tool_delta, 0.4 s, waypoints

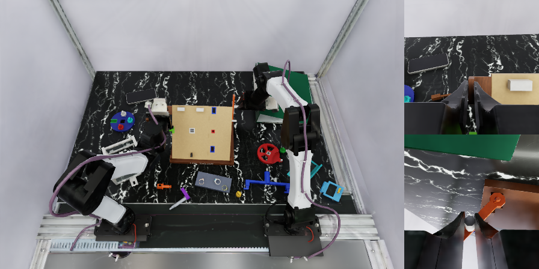R 159 885 665, -25 95 18, -4 17 -98, 13. L -153 777 576, 4 2 100, 100 0 -4, 8. Camera 968, -1 86 51, 100 1 0

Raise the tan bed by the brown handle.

R493499501500500500487 L500500500500500500492
